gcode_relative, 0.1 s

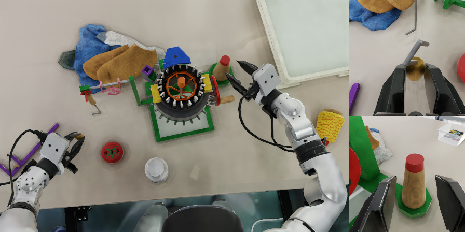R 424 -125 110, 74 62 -25, 65 -76 1, 41. L 283 274 45, 73 -49 -47, -58 -81 -6, 18. Camera 90 39 927, 26 -1 -96, -4 -100 0

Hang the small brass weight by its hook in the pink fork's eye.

T1 G91 G1 X0.0 Y0.0 Z0.0 A0.0 B0.0 C0.0 S42.5
T2 G91 G1 X7.6 Y-7.7 Z5.5 A0.7 B-1.4 C3.9 S0.0
